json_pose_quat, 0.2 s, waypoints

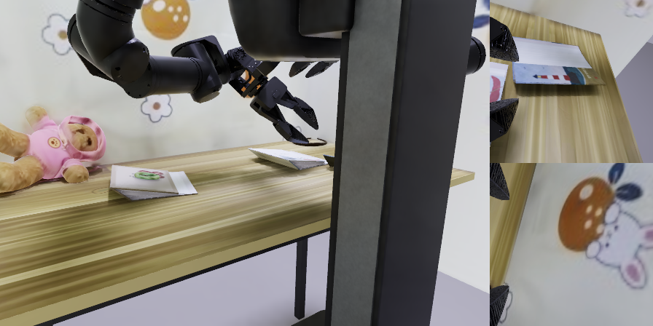R 381 -323 226, 78 25 -57, 29 -96 -3, 92. L 155 -174 95, -44 -61 -65, -15 77 -62, 43. Camera -481 440 240, 81 -53 -24, -55 -83 0
{"right": {"position": [0.381, -0.323, 0.226], "rotation": [0.078, -0.878, -0.122, -0.456], "gripper": 0.092}, "left": {"position": [0.155, -0.174, 0.095], "rotation": [0.241, -0.006, -0.909, 0.340], "gripper": 0.043}}

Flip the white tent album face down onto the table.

{"left": {"position": [0.192, -0.144, 0.091], "rotation": [0.194, -0.013, -0.911, 0.364], "gripper": 0.038}}
